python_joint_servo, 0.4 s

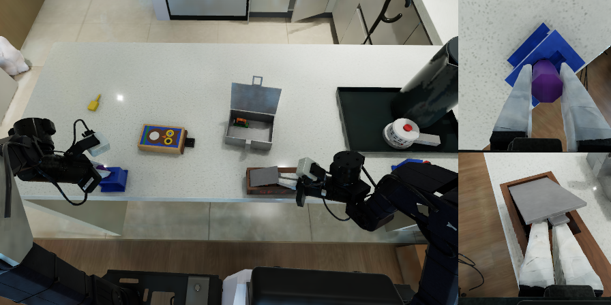R joints 28 124 -28 -70 40 -21, 304 -40 61, 27 90 -35, 96 -29 -1, 3. L joints 28 103 -60 34 -23 68, 296 406 83, 29 -25 -92, -67 -74 -1, 20. Camera 72 74 691, 43 2 -90, 4 -100 0
right.servo_j([0.483, 2.168, -0.487, -1.220, 0.703, -0.359])
right.gripper.move(0.003)
left.servo_j([0.486, 1.796, -1.041, 0.592, -0.403, 1.189])
left.gripper.move(0.020)

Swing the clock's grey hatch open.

right.servo_j([0.580, 2.074, -0.603, -1.055, 0.613, -0.309])
right.gripper.move(0.002)
left.gripper.move(0.000)
